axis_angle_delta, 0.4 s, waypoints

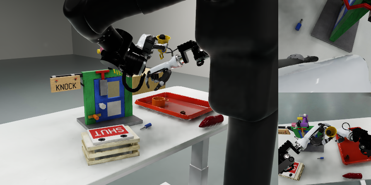R 466 -80 124, 7 57 -82, 95 22 23, 27, tips -29 105 192, -37 163 215, -42 112 160, -63 117 152, -84 123 145. L 358 -37 331, -25 -96 10, 93 -21 31, 37, tips 22 115 189, 23 188 198, 32 129 148, 54 134 141, 75 138 136. Camera -334 658 391, 74 -62 -25, -64 -77 0

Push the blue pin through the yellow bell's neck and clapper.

right position: -7.3 6.2 -7.1; rotation: 0.66 0.55 -0.51 19.4; gripper: 3.2; thumb: 0.0 0.1 0.0; index: 0.0 -0.1 0.0
left position: -0.1 -0.1 -0.1; rotation: 0.63 0.78 0.01 0.4; gripper: 0.0; thumb: 0.0 0.0 0.0; index: 0.0 0.0 0.0
